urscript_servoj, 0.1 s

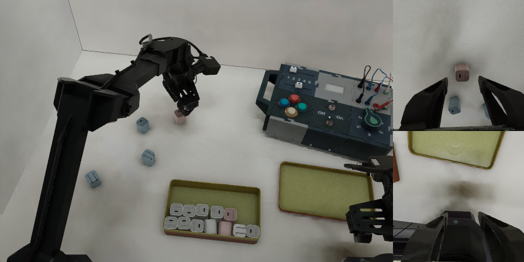R joints -2 -41 71 -1 59 -1, 105 -297 143, 0 0 -100, 1 -100 0, 52. L joints -23 46 -23 0 66 39, 493 90 65, 0 0 -100, -89 -46 0, 53. Camera -110 44 820, 57 0 -82, 0 -100 0
servoj([-0.0389, -0.7189, 1.2343, -0.0178, 1.0354, -0.0242]) # right
rq_move(56) # right
servoj([-0.3987, 0.8102, -0.4058, -0.0043, 1.1566, 0.6797]) # left
rq_move(53) # left

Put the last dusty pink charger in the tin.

rq_move(57) # right
servoj([-0.3917, 0.8287, -0.3832, 0.0019, 1.1167, 0.6570]) # left
rq_move(74) # left
